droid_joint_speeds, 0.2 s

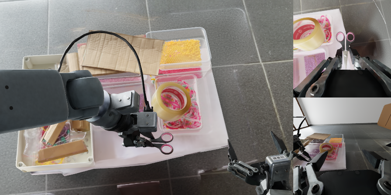R joints -101 70 30 129 17 -13 3, 424 -216 394, 96 13 -26, 14 -99 1, 101. L joints -39 -67 113 -86 -72 4 28, 464 5 275, -3 -50 -87, -100 6 0, 20. Camera 114 33 1199, 46 -2 -89, -4 -100 0

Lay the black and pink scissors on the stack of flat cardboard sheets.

[0.00, 0.00, 0.00, 0.00, 0.00, 0.00, 0.00, 0.00, 0.00, 0.00, 0.00, 0.00, 0.00, 0.00, -0.01, 1.00]
